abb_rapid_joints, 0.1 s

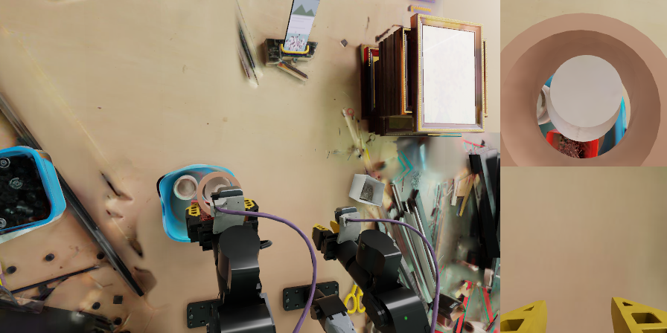R joints 7 69 57 -54 1 2, 271 -123 155, 40 2 -92, 7 -100 1, 38. L joints 2 78 73 -48 -2 -1, 357 166 221, 59 5 -80, 6 -100 -2, 87. Camera 442 216 723, -1 -23 -97, -2 -97 23
T_ROB_R: MoveAbsJ [7.0,68.9,56.9,-54.3,1.3,2.2], vmax, fine, tool0;
T_ROB_R: g_MoveTo 38.3;
T_ROB_L: MoveAbsJ [1.6,78.1,72.6,-47.8,-2.1,-1.1], vmax, fine, tool0;
T_ROB_L: g_MoveTo 86.7;

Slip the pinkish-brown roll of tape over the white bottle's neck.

T_ROB_R: g_MoveTo 37.4;
T_ROB_L: MoveAbsJ [1.9,76.2,70.1,-43.7,-0.9,-0.4], vmax, fine, tool0;
T_ROB_L: g_MoveTo 46.7;
